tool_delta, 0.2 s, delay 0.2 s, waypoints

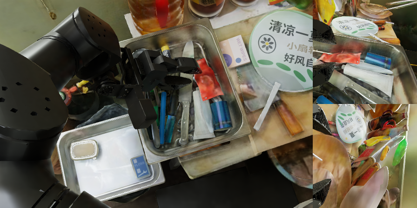R 682 479 273, -50 58 65, 80 2 60, 92. L 96 675 272, 80 58 16, -52 80 -30, 38. Camera 757, 1 96 28, 100 -1 0

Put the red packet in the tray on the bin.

L497507532502501498501
